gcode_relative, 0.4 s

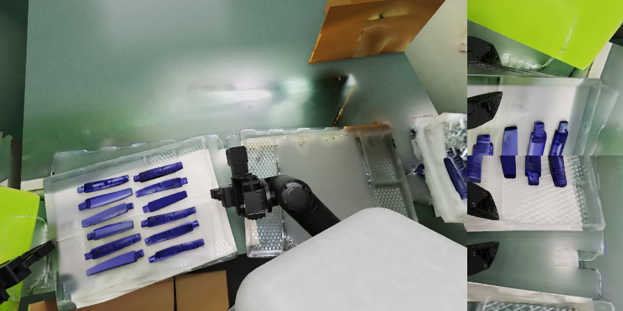R 362 74 33, 35 27 -90, 9 -96 -26, 31. L 295 617 32, 53 -13 -84, 18 -95 26, 30. Camera 162 71 859, 35 -7 -93, -19 -98 0

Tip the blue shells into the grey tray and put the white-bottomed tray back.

T1 G91 G1 X4.5 Y5.0 Z-10.9 A0.3 B0.1 C-0.1 S30.3
T2 G91 G1 X6.1 Y-1.7 Z-10.2 A0.0 B0.0 C0.0 S29.6
